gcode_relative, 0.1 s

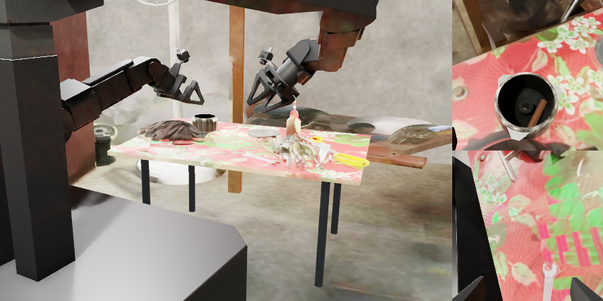R 477 -150 128, -24 65 -72, 88 -16 -44, 59. L 566 111 103, 77 -28 -57, -34 -94 0, 99. Camera -607 -667 361, 84 47 -28, 49 -87 1

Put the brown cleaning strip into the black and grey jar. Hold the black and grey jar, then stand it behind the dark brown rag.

T1 G91 G1 X0.0 Y0.0 Z0.0 A0.0 B0.0 C0.0 S59.9
T2 G91 G1 X-0.1 Y0.3 Z0.1 A0.0 B0.0 C0.0 S100.0
